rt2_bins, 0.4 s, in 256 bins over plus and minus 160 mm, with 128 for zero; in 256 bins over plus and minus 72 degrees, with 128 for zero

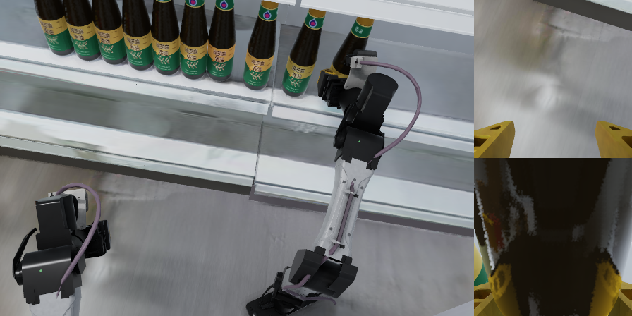R 335 -459 486, 91 -37 -19, -37 -93 0, 60. L 256 181 306, 55 -11 -82, -21 -98 -1, 60. Camera -130 81 1108, 46 -30 -84, -41 -91 10

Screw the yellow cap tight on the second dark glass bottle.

0 128 128 128 128 128 128 200 128 128 128 128 128 128 91
